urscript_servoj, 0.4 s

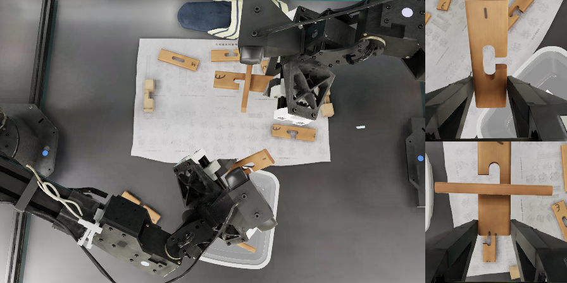R joints -12 -5 8 3 63 -7, 77 -56 246, 5 41 -91, 100 -10 1, 27. L joints -25 18 5 54 68 -77, -53 -11 167, 62 -44 -64, -75 -58 -32, 27. Camera -141 14 790, 22 3 -98, 3 -100 -2
servoj([-0.2087, -0.0904, 0.1421, 0.0465, 1.0984, -0.1222]) # right
rq_move(141) # right
servoj([-0.4426, 0.3094, 0.0844, 0.9416, 1.1862, -1.3372]) # left
rq_move(142) # left

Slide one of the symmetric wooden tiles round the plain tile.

rq_move(255) # right
servoj([-0.4812, 0.3983, 0.0922, 1.2329, 1.3525, -1.6496]) # left
rq_move(255) # left
